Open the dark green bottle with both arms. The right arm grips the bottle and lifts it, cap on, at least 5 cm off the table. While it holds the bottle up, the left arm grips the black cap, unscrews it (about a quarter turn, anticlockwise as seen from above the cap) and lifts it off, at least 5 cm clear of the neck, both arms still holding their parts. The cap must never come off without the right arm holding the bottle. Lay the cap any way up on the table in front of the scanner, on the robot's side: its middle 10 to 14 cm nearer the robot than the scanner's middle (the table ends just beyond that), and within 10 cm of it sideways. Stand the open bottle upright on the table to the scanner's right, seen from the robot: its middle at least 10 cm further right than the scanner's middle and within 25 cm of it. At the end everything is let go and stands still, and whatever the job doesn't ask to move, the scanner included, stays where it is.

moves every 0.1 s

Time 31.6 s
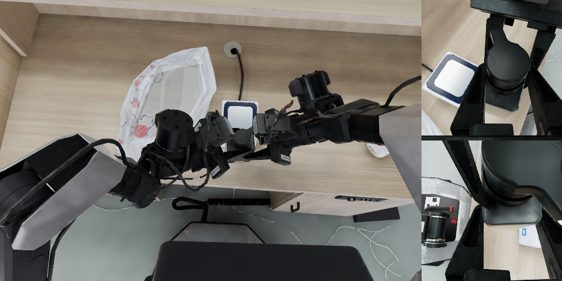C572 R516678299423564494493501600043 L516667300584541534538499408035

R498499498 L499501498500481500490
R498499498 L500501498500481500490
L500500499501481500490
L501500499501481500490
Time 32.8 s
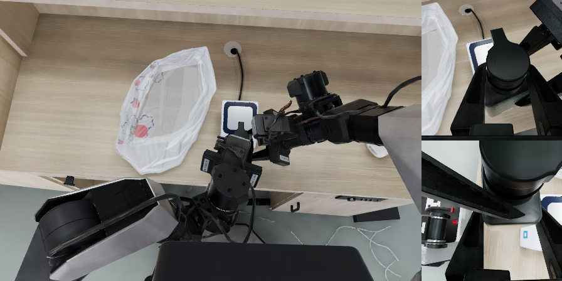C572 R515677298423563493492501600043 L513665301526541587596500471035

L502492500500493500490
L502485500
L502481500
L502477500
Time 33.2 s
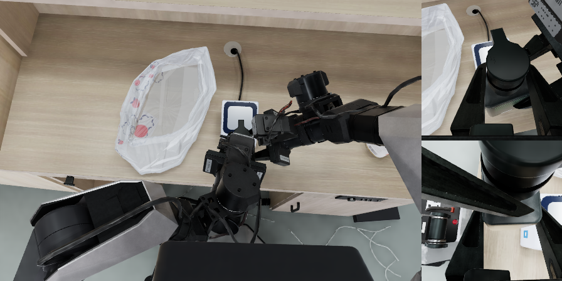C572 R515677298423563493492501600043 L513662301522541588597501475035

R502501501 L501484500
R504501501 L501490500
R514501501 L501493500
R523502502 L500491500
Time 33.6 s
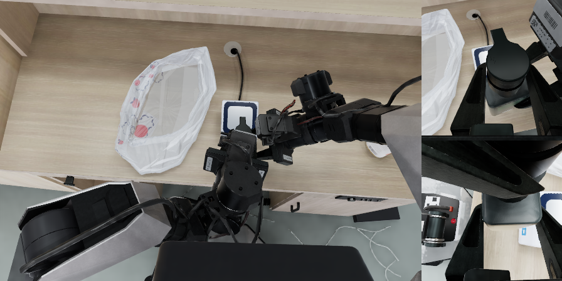C572 R518677299423563493491500600043 L514658301523541588597501475035

R519502502 L500492501
R516502502 L500489501
R514501501 L500487500
R516502502 L500484500
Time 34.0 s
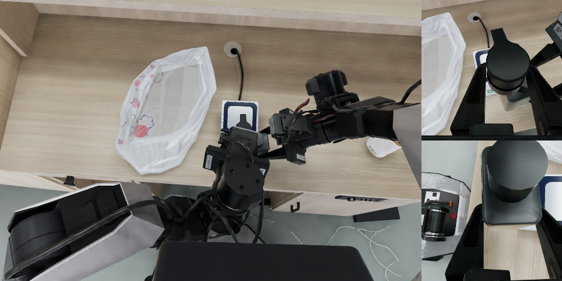C572 R523678299423563493491500600043 L514655301522541588597501475035

R513502501 L500486501
R507501500 L500493501
R506501499 L500494500
R506501500 L500493500
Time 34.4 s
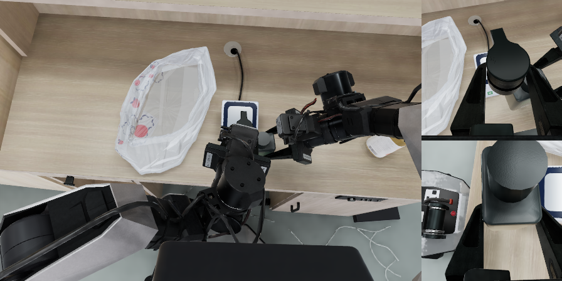C572 R527679300423563493492500600043 L514651301523541588597501475035

R507502500 L500490500
R507502500 L500490501
R507502499 L500490501
R505502499 L500494500
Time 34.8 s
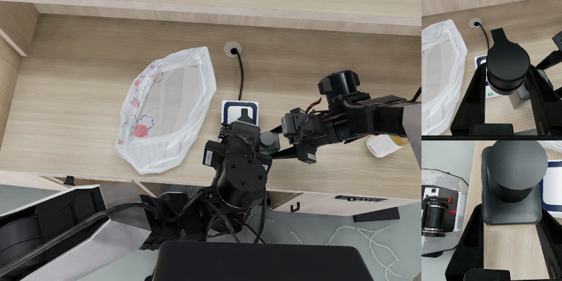C572 R529679300423563494492500600043 L514648301523541588597501475035

R502502499 L500496500
R501501498
R501501498
R501501498
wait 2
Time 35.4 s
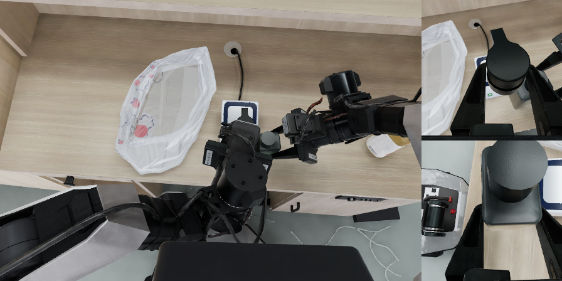C572 R530679300423563494492500600043 L514648301523541588597501475035

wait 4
R510503497500503500490 L502514499499499500490
R519507494500506500490 L503529498499498500490
R522509496500509500490 L503541497499498502490
R517508499500510500490 L502548496499498503490
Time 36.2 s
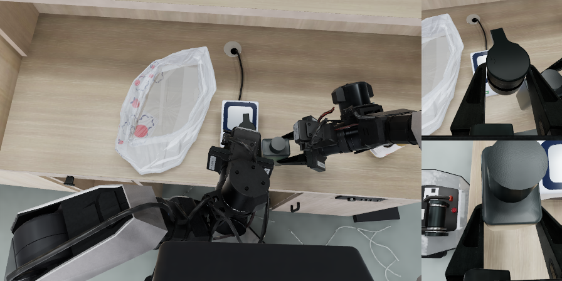C572 R536683298423563500500501600043 L515656300521540589597499477035

R515508500500509499490 L501546497499497502490
R510505500500506499490 L499532498499498502490
R507506504501507500490 L499532497499498502490
R505507508501508500490 L499535497
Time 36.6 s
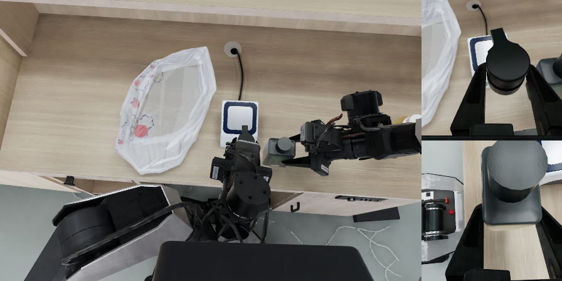C572 R539685298423563506509502600043 L516666299519541589598500480035

R506509508501509499490 L499541496499497501490
R505508505500506499490 L498535496498498503490
R506508505500507500490 L498532496
R508508508500510500490 L497534497501498500490
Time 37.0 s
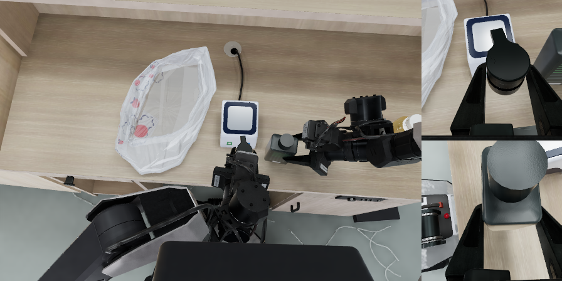C572 R542688301424563516522501598043 L516679298516541590599499483035

R511509509500511500490 L497540496501497500490
R508507505500507500490 L496536495499498503490
R511507505501507499490 L496533496
R514508505500509499490 L497531498500498500490
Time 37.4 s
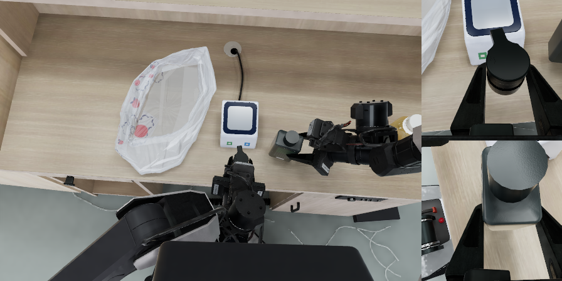C572 R546690303426563525533501594043 L515692296513541590599500485035

R516508505500510500490 L496534497500497500490
R513507504500508500490 L496533495
R509510503500506499490 L497526497
R506511502501504499490 L497521499
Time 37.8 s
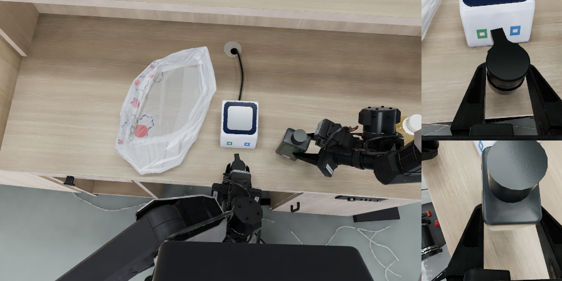C572 R550693305429563532542501591043 L514703294511542590599501487035

R505511501 L497517500
R504510500499502500490 L497515500
R503508501 L498513500
R503506501500502500490 L498511500
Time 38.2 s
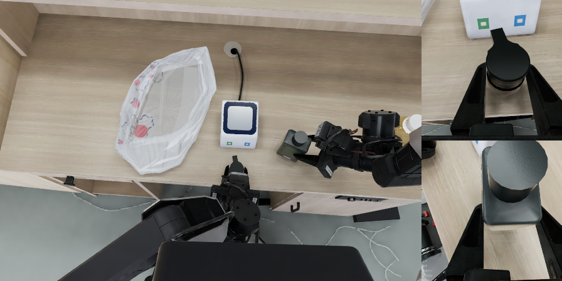C572 R551696305430563533544501590043 L514707294510541590599501488035

R503505501 L498510500501500500490
R503506501 L499510500
R503506501500502499490 L498511500
R502504501 L498508500
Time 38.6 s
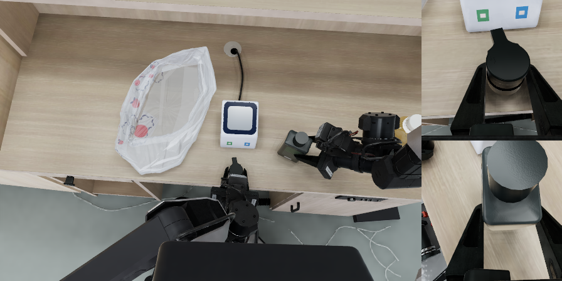C572 R552698305430563535545501589043 L514710294510541591599501489035

R501502501 L498505501
R501502501 L499503501
R501502501 L499502501
R501502501 L499502501
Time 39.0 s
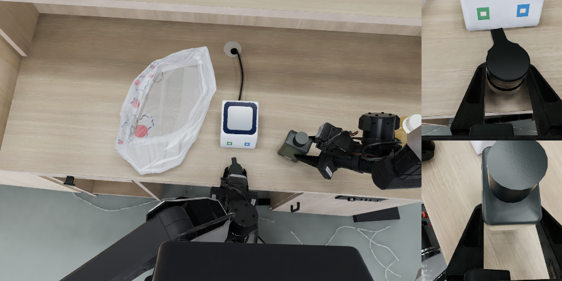C572 R552698305430563535545501589043 L513710294510541591599501488035

R501502501
hold
hold
hold
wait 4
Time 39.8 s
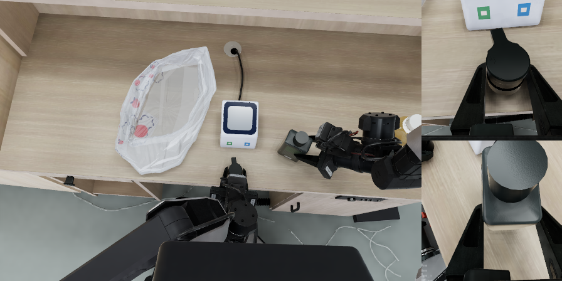C572 R552698305431563535545500589043 L513711294510541591599501488035

R500501500500500500530 L500500500500500500530
R500501500500500500530 L500500500500500500530
R500501499500500500526 L500500500500500500525
R500500499500500500507 L500500500500500500507
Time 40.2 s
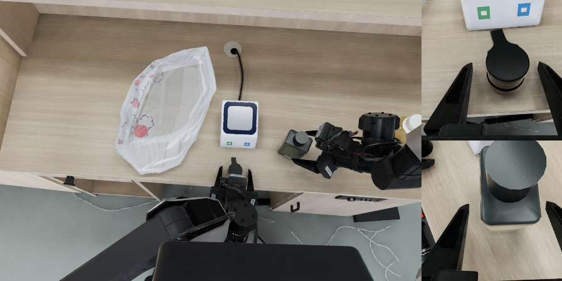C572 R552698305431563536546500589072 L513711294510541591599501488064

hold
hold
hold
R506492496 L500493493
R512485494 L500485486
